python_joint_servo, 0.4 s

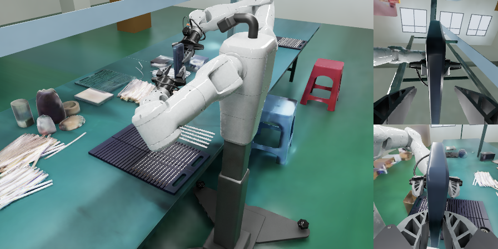R joints -122 26 122 -121 90 3 54, 286 -37 356, -15 89 -43, 99 13 -7, 15. L joints 39 -10 -6 -128 101 35 37, 278 21 352, 16 -92 35, 99 14 -8, 54. Camera -352 1010 803, 43 -73 -53, -86 -51 0
right.servo_j([-2.126, 0.448, 2.131, -2.112, 1.575, 0.059, 0.944])
right.gripper.move(0.015)
left.servo_j([0.676, -0.181, -0.098, -2.227, 1.768, 0.609, 0.639])
left.gripper.move(0.054)

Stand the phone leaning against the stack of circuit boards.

right.gripper.move(0.000)
left.servo_j([0.702, -0.091, -0.072, -2.178, 1.695, 0.675, 0.805])
left.gripper.move(0.055)
